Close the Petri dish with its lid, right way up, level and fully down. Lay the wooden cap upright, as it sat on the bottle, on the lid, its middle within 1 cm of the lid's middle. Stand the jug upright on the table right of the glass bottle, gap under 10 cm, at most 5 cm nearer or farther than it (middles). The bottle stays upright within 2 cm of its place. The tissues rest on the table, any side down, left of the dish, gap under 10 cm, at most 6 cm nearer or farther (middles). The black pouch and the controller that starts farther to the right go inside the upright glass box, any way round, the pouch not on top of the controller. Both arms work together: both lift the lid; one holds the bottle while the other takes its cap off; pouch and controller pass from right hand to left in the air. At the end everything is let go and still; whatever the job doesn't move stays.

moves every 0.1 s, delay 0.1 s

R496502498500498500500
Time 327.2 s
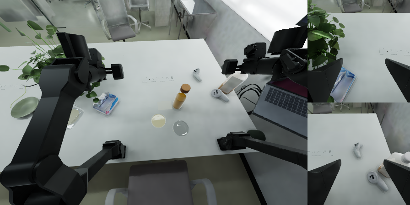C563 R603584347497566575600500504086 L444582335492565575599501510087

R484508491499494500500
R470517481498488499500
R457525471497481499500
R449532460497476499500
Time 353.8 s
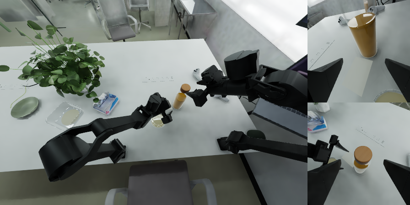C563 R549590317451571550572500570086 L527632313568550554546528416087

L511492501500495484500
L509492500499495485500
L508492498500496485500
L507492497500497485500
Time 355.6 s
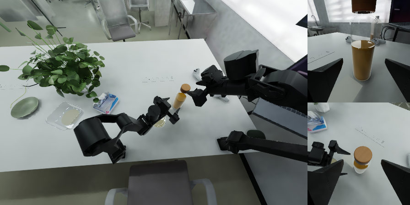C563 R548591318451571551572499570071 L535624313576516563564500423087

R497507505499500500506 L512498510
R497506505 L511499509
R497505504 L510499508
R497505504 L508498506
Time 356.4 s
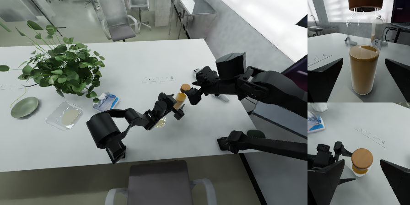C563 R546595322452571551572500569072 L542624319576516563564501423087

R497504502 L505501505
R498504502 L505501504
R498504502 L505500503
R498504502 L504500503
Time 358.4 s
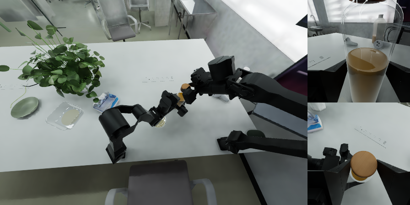C563 R544599325452571551573500569046 L548625324576516563564500423061

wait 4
R500494500
R501488500
R500484500
R500486500
R500488500
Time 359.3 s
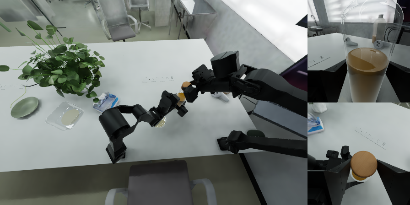C563 R544595325452571551573500569046 L547625324576516563564500423061

R500488500
R500486500
R500484500
R500485500
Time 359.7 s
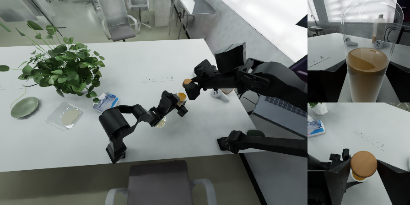C563 R544589325452571551573500569046 L547625324576516563564500423061

R500489500
R500495500
hold
hold
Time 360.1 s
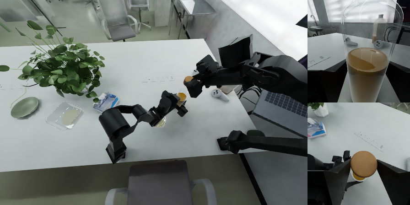C563 R544585325452571551573500569046 L547625324576516563564500423061

hold
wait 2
L500500500500500500527
L500500501500500500527
L500500500500500500525
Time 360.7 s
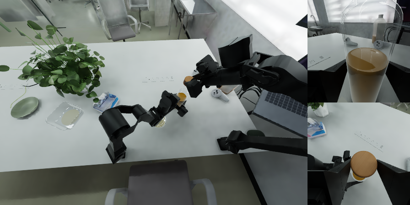C563 R544585325452571551573500569046 L548625324576516563564500423072

L500500501500500500505
hold
hold
hold
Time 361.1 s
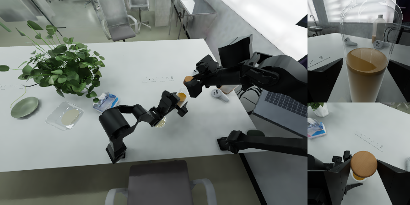C563 R544585325452571551573500569046 L548625324576516563564500423087

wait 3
L496496496
L492493494
L490492492
L490491493
L491491492
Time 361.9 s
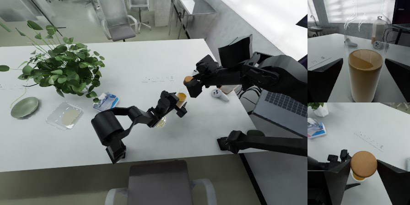C563 R544585325452571551573500569046 L545622322576516563564500423087

L491491492
L490491492
L492493493
L492493493
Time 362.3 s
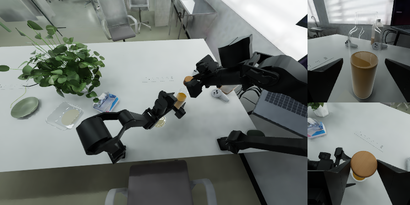C563 R544585325452571551573500569046 L541619319576516563564500423087

L492491493
L491492493499500501500
L492493493
L493493494
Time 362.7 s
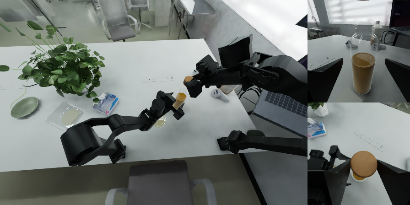C563 R544585325452571551573500569046 L538615316576517563564500423087

L494493495499500501500
L495494495
L496494496498501503500
L498495497497501505500
